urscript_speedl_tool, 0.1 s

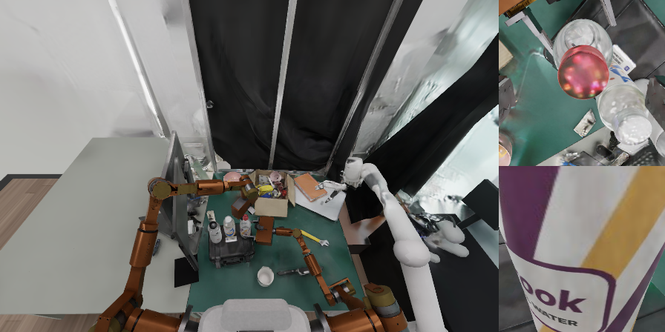R -5 1123 527, -96 21 18, 19 0 98, 84. L -16 952 534, 0 100 -1, -62 0 -78, 61. Camera 1329, 0 74 68, 100 0 0

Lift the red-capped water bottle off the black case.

speedl(in_tool([0.006, -0.010, 0.020, 0.00, 0.00, 0.00]), a=5) # right
rq_move(1) # right
speedl(in_tool([0.001, 0.001, 0.008, 0.00, 0.00, 0.00]), a=5) # left
rq_move(74) # left
